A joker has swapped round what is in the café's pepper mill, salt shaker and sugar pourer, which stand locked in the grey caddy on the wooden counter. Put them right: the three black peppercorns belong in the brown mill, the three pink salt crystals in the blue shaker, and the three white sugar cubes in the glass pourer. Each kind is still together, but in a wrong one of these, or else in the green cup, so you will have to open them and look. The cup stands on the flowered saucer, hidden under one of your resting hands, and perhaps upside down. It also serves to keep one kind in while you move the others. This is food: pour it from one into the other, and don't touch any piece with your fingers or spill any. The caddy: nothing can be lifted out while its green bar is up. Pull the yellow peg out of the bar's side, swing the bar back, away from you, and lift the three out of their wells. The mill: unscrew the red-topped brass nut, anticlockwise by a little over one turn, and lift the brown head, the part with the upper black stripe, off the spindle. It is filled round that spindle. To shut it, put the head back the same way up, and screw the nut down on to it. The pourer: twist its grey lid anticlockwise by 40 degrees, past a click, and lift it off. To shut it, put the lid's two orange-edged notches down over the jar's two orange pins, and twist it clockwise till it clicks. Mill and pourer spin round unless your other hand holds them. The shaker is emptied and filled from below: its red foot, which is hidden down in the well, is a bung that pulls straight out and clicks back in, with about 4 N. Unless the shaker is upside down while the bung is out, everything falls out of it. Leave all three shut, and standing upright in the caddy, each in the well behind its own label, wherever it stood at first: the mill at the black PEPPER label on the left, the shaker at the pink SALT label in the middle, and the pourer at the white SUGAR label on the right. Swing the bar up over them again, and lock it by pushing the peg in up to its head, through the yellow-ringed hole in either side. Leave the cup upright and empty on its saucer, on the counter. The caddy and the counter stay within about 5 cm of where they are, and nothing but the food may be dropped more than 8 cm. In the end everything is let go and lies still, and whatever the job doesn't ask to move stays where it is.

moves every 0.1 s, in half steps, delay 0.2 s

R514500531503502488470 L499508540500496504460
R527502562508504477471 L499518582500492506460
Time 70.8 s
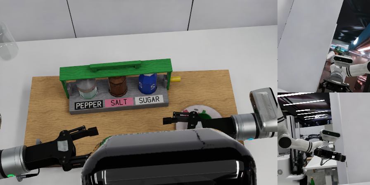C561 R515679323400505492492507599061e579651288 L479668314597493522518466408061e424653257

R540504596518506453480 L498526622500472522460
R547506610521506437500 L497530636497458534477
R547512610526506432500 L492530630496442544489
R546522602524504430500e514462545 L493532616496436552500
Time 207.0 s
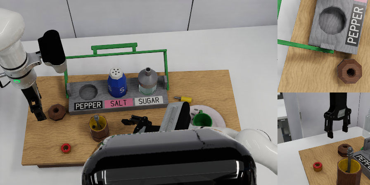C561 R488704335417549528532500595060e594651276 L435703352500600501534501406060e418615302

R497492508
R498496504
hold
hold
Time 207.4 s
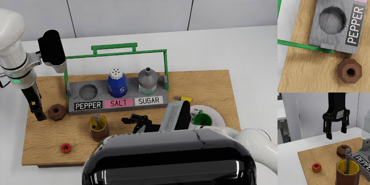C561 R488704335417549528532500595060e594651276 L435703352500600501534501406060e418615302

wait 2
R483506507505506510500 L520518506
R467514511508512521500 L539536513
R459520507500516522500 L545550516
R455516506498514522500 L537556515
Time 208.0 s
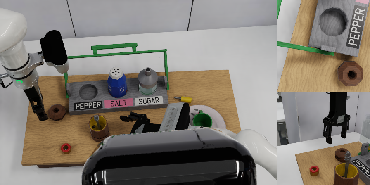C561 R486704337416544532534496594060e591653273 L437705352501600501534500406060e420616303

R449514512499506514500 L521550508
R443518515495502508500e450506528 L510538503
R449508514e469500538 L500520500500502502460
R465508511 L498508500500502502460
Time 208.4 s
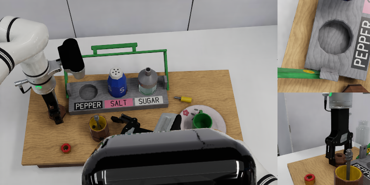C561 R478709340414535538541499591060e578658267 L444715355501600500534500406060e429620305

R481504507500500500460 L500502502500502500460
R492498501500500500460 L498500502500502500460
R498498500500500500460 L498500500502500500460
R500500500500500500460e515496513 L498500500502500500460
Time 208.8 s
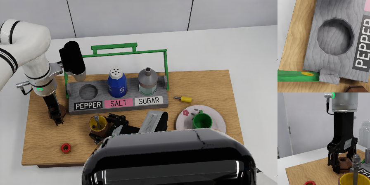C561 R472710342414534538541500591047e573658272 L444717355501600500533500406046e430621305

R502500500500500500460e517494515 L494478500
R504500502500500500460 L494454502
R504500502 L494466502
L496488502
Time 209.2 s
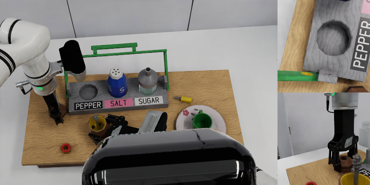C561 R472710341414534538541500591046e574657274 L444715354501600501533500406046e429621305

hold
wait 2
L519472491
L538444481
L554418474
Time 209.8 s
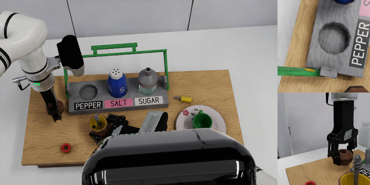C561 R472710341414534538541500591046e575657274 L444710354501600501533501406046e426618305

L563404471
L581412464
L592428459
L585454461
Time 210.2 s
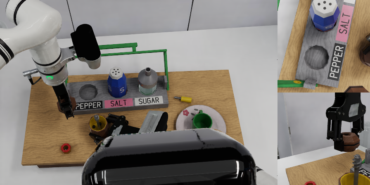C561 R472710341414534538541500591046e575657274 L455696349501600501534501406046e425614306

L577470466
L546500480
L525520490
L504520498
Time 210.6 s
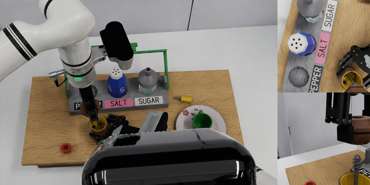C561 R472710342414534538541500591046e575657274 L473685341501600501534501406046e431611309

L500508500
L500502502
hold
hold
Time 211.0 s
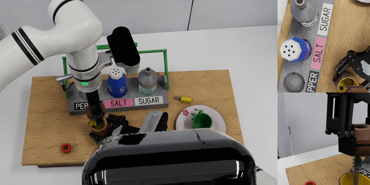C561 R472710342414534538541500591046e575657274 L475687340501600501533501406046e433612309

L500512500498500502490
L498520500
L500526500
L500528500
L500540498
L500552500
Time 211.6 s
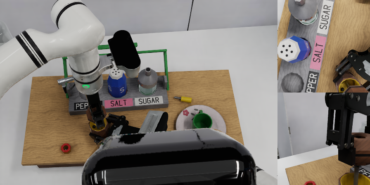C561 R472710342414534538541500591046e575657274 L474691340500600500533500406046e433614309

L500546500
L500532500
L500516500
L500506500
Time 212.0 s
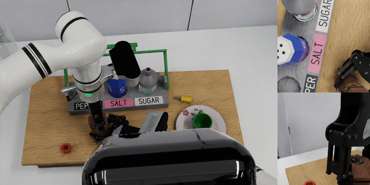C561 R472710342414534538541500591046e575657274 L474699340500600500533500406046e434618308

hold
hold
L500502500500500500514
L500502500500500500513
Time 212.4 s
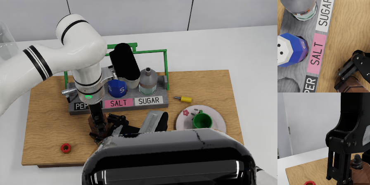C561 R472710342414534538541500591046e575657274 L474701340500600500533500406046e434619308

L500502500500500500512
hold
L500474500
L500444500
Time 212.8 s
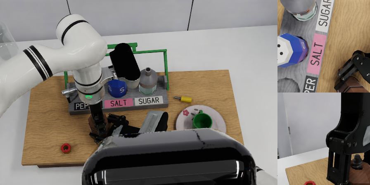C561 R472710342414534538541500591046e575657274 L474701340500600500533500406058e434618308

L482442497502504500500
L461456487502506500500
L420482472500516500480
L395500463500528500480
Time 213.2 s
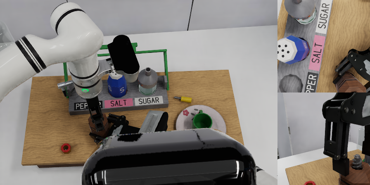C561 R472710342414534538541500591046e575657274 L473692340500600501531501405058e430615307

L385542459498530502487
L397572462498530500500
L418572469498522500500
L438556477500512500500
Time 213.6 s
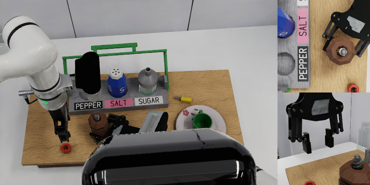C561 R472710342414534538541500591046e575657274 L454696333500600500510500400039e415616299

L471528490
L488508495
L502498504
hold
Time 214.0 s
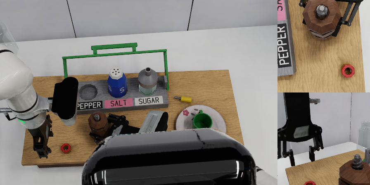C561 R472710342414534538541500591046e575657274 L443705328500600500502500400039e408620291

hold
L520516502
L540534503
L548550500
L542554501
L524546500
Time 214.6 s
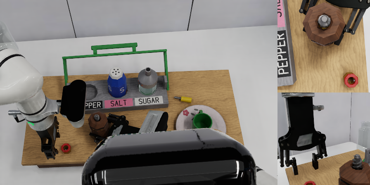C561 R472710342414534538541500591046e575657274 L447709329500600500502500400039e410622292

L512536499
L500520500500500502461
L500508496500500500462
L502500500500500500475
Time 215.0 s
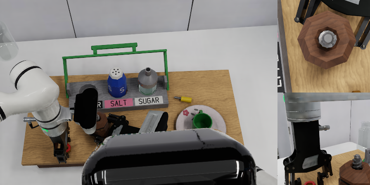C561 R472710342414534538541500591046e575657274 L452718329500600500502500400033e415627293

L500500500500498500477
L500500500500498500477
L500500500500500500477
L500476500
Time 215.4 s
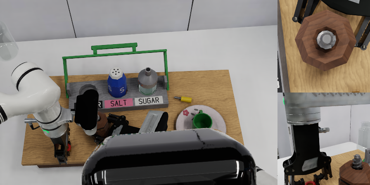C561 R472710342414534538541500591046e575657274 L452719329500600500502500400024e415628293

L500452500
L498462502
L496488500
hold
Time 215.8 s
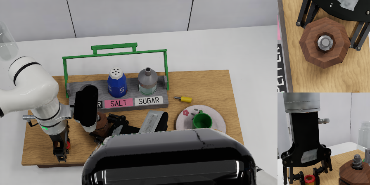C561 R472710342414534538541500591046e575657274 L452714329500600500502500400024e414626293

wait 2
L517464507500480500490
L537428517500460500490
L559396535502436500490
L567386535500416500490
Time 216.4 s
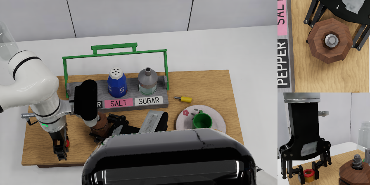C561 R472710342414534538541500591046e575657274 L454708330500600500513500401024e416624296

L581410541500426500490
L585440541500442500490
L564480525500470500490
L537510515502490500490
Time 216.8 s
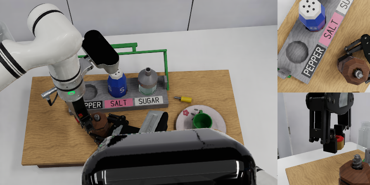C561 R472710342414534538541500591046e575657274 L468690338499600500564500423024e427617306

L512516505
L506504502
hold
hold
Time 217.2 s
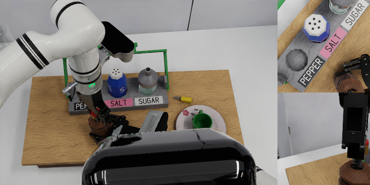C561 R472710342414534538541500591046e575657274 L474690340499600500571500430024e434616309

L500510502
L502522502
L500518500498532500490
L500506500498564500490
L500504500500588500490
